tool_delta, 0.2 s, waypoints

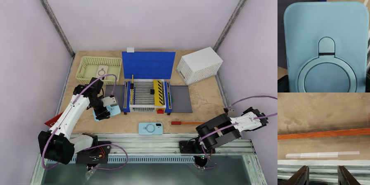R 453 860 272, -21 93 29, 96 25 -12, 31. L -198 813 341, 23 97 2, 40 -7 -91, 75. Camera 949, -1 87 50, 100 1 0

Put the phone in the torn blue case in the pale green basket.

R504552479480506482501 L523455480511509491489
